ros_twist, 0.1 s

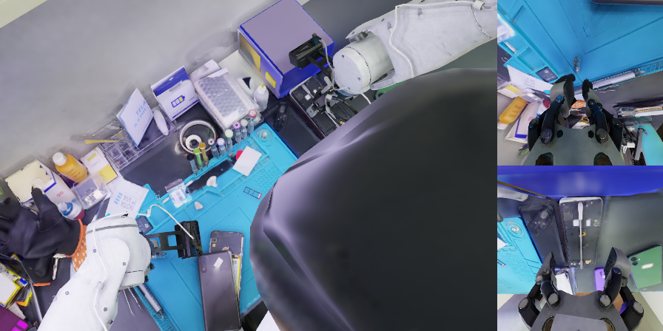R 377 -342 60, 20 -1 -98, -5 -100 0, 96. L 347 183 50, 8 0 -100, -88 46 -7, 11. Camera 159 64 906, 24 -19 -95, -63 -78 0

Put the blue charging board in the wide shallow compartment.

right_twist: {linear: {x: 0.000, y: 0.000, z: 0.000}, angular: {x: 0.00, y: 0.00, z: 0.00}}
right_gripper: {position: 0.096}
left_twist: {linear: {x: -0.007, y: -0.020, z: -0.020}, angular: {x: 0.14, y: 0.08, z: -0.22}}
left_gripper: {position: 0.011}
